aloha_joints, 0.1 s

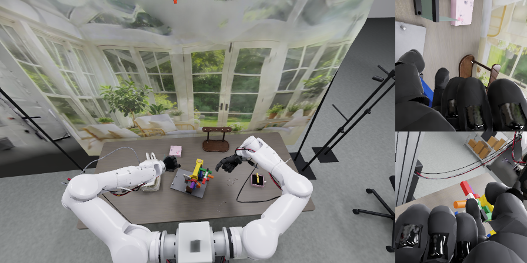R joints 3 -35 -16 -79 67 43 67, 399 -143 329, -35 92 15, 9 -13 99, 23, tips -16 -135 205, -5 -159 198, -10 -118 108, 4 -116 106, 15 -113 97. L joints -37 -44 61 -114 43 5 4, 475 143 250, 25 17 -95, 60 -80 2, 28, tips -16 140 197, -5 163 186, -8 128 111, 4 125 96, 20 119 86. Camera -103 -8 1268, 65 -3 -76, -5 -100 -1
[-0.637, -0.769, 1.070, -1.991, 0.744, 0.095, 0.061, 0.30, -0.016, 0.140, 0.197, -0.005, 0.163, 0.186, -0.008, 0.128, 0.111, 0.004, 0.125, 0.096, 0.020, 0.119, 0.086, 0.051, -0.607, -0.276, -1.372, 1.168, 0.756, 1.164, 0.24, -0.016, -0.135, 0.205, -0.005, -0.159, 0.198, -0.010, -0.118, 0.108, 0.004, -0.116, 0.106, 0.015, -0.113, 0.097]

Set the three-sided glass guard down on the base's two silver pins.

[-0.547, -0.799, 1.040, -1.926, 0.659, 0.193, -0.017, 0.33, -0.016, 0.140, 0.197, -0.004, 0.162, 0.186, -0.008, 0.128, 0.111, 0.004, 0.125, 0.096, 0.020, 0.119, 0.086, 0.055, -0.608, -0.281, -1.372, 1.172, 0.753, 1.162, 0.27, -0.016, -0.135, 0.205, -0.005, -0.159, 0.198, -0.010, -0.118, 0.108, 0.004, -0.116, 0.107, 0.015, -0.113, 0.096]
